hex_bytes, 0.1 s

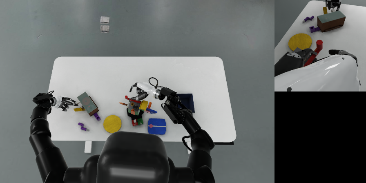R -53 1061 437, -84 50 -21, -24 0 97, 33, tips -18 113 202, -19 171 220, -32 110 174, -53 115 167, -72 125 156. L -398 1162 421, 86 50 6, -45 71 55, 45, tips 30 109 190, 32 187 200, 39 126 149, 60 131 142, 82 135 135. Camera 1221, -2 92 40, 100 2 0

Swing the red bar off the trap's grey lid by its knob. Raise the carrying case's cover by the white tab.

8037FD858800800800A8A80080080080080080080080080080080080080080080080B7B883380080080066D800800800800800800800800800800800800800800800
